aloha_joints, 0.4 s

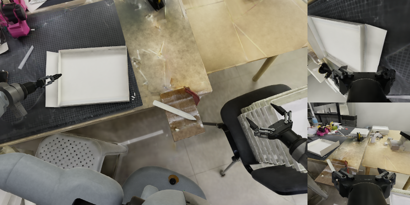R joints -31 9 -24 123 67 -18 -11, 452 -144 225, 56 66 -50, 77 -64 0, 102. L joints 58 9 51 -69 43 -7 -44, 335 685 36, 70 -18 -69, -36 75 -56, 102. Camera 113 122 1114, 25 10 -96, 37 -93 0
[1.008, 0.153, 0.887, -1.208, 0.759, -0.115, -0.769, 1.00, -0.546, 0.152, -0.422, 2.149, 1.165, -0.323, -0.197, 1.00]

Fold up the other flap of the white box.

[0.987, 0.240, 0.855, -1.326, 0.750, -0.116, -0.719, 1.00, -0.546, 0.152, -0.422, 2.149, 1.165, -0.323, -0.197, 1.00]
